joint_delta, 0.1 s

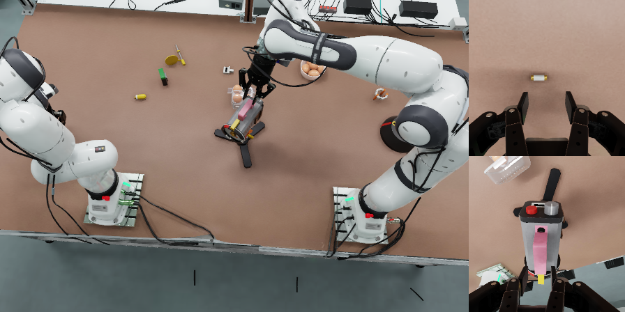R joints 33 7 17 -106 27 106 70, 286 -19 329, -42 24 -88, -49 -87 -1, 36. L joints 19 2 28 -157 -2 158 44, 268 814 64, 0 0 -100, 6 -100 0, 52. Camera -302 10 1276, 36 1 -93, 6 -100 1

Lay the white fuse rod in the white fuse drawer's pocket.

R500500500500500500500501 L502537491528457506535500
